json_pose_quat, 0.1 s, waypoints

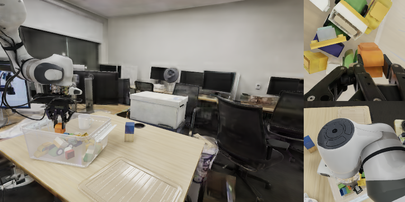R 418 182 104, -6 8 -100, -64 76 10, 33. Camera 123 -577 433, 80 56 -24, 59 -81 7
{"arm": {"position": [0.418, 0.182, 0.104], "rotation": [0.015, 0.340, -0.939, -0.047], "gripper": 0.033}}

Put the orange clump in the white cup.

{"arm": {"position": [0.428, 0.188, 0.176], "rotation": [0.021, 0.337, -0.940, -0.046], "gripper": 0.000}}
